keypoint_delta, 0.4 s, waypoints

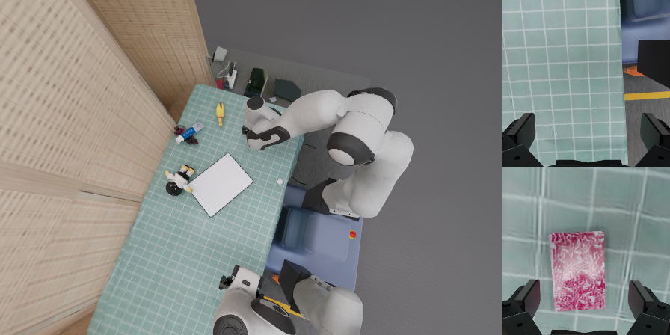R 23 1023 461, 2 100 0, 98 -2 -21, 72. L -30 780 -206, 3 100 0, 92 -3 -38, 85. Camera 1076, 0 96 27, 100 0 0

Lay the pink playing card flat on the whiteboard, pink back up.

R498551504490497496500501501
